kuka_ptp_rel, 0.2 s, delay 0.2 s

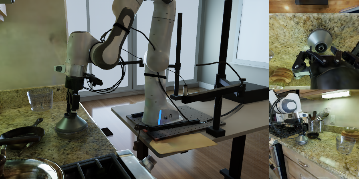R joints -20 -9 32 -156 8 158 3, 440 72 83, 18 0 -98, -3 100 0, 82. Camera 538 982 416, -38 -89 -25, -92 39 0

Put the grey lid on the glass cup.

PTP_REL {A1 -0.11, A2 -0.18, A3 0.17, A4 -0.06, A5 -0.69, A6 -0.31, A7 0.57}
GRIP(42.1)
